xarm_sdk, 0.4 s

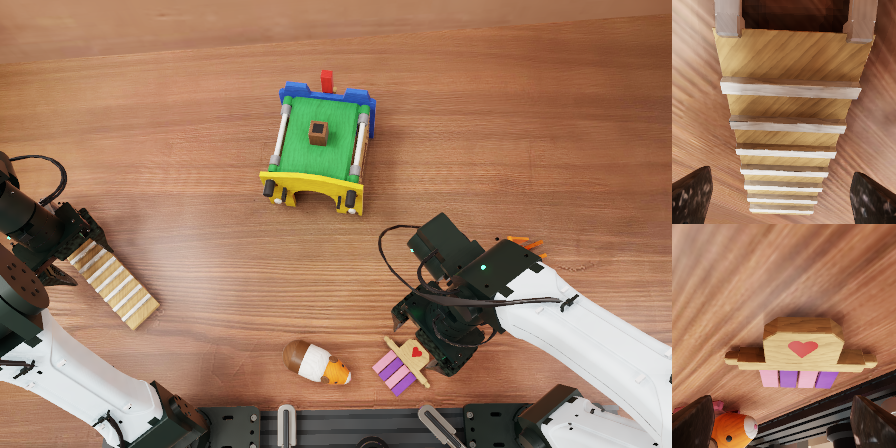R 119 -79 55, -25 34 -91, -77 -63 -3, 68. L 252 427 48, -22 -23 -95, 72 -69 0, 72. Camera 50 10 786, 33 3 -94, -1 -100 -4
right.set_servo_cartesian([118.6, -79.4, 55.0, -178.2, 24.8, -49.8])
right.set_gripper_position(633)
left.set_servo_cartesian([252.2, 426.8, 47.8, 180.0, 18.7, 46.1])
left.set_gripper_position(669)

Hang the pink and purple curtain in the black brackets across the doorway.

right.set_servo_cartesian([112.0, -84.1, 51.5, -179.5, 24.6, -50.3])
right.set_gripper_position(636)
left.set_servo_cartesian([252.5, 426.8, 48.0, 180.0, 18.7, 46.0])
left.set_gripper_position(672)
